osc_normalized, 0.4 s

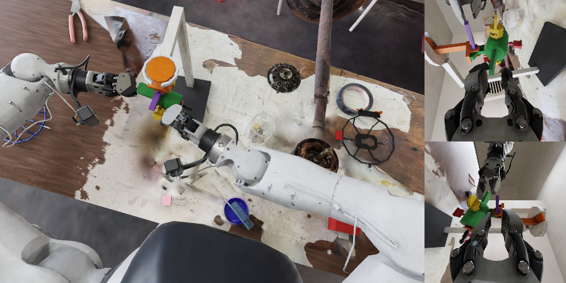R 401 173 263, 32 95 -2, 1 2 100, 19. L 459 302 231, 17 -97 -18, 1 19 -98, 21. Camera 203 4 833, 27 7 -96, 26 -97 0

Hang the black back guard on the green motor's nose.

[0.060, -0.270, 0.044, -0.193, -0.038, 0.089, 0.68, -0.066, 0.081, 0.030, 0.034, -0.074, 0.220, 0.65]
